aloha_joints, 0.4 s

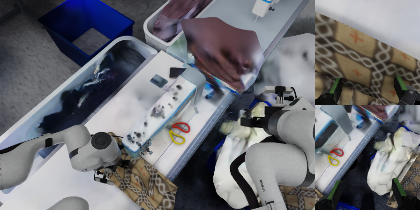R joints -4 -63 -8 -160 -2 127 -5, 351 -343 409, 51 1 -86, -3 -100 -2, 86. L joints -91 -65 102 -161 92 119 128, 314 196 22, 0 -3 -100, 25 97 -3, 86. Camera -1 13 1161, 49 -1 -87, -3 -100 0
[-1.581, -1.131, 1.777, -2.806, 1.601, 2.081, 2.226, 1.00, -0.069, -1.108, -0.135, -2.799, -0.042, 2.222, -0.082, 1.00]

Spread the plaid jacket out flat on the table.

[-1.555, -1.107, 1.819, -2.793, 1.631, 2.092, 2.255, 1.00, -0.069, -1.108, -0.135, -2.799, -0.042, 2.222, -0.082, 1.00]
